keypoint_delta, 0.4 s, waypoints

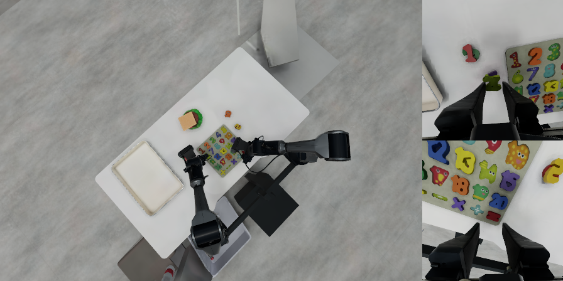R 198 889 43, 0 100 -3, 47 3 88, 42. L -77 892 -14, -3 100 3, 81 1 58, 33. Camera 943, 0 99 12, 100 0 0

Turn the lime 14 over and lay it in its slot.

R516491512468470439514500410 L495487485444465595460478592
